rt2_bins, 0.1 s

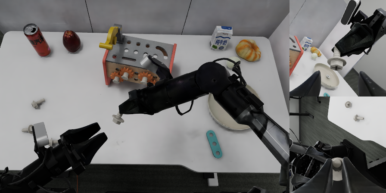R 205 32 323, -10 81 -57, 20 -55 -81, 10. L 146 96 309, 62 -78 3, -63 -48 62, 44. Camera -2 -5 851, 41 -1 -91, 3 -100 3

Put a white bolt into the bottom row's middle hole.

0 128 128 128 128 128 128 255 128 128 127 130 126 128 142
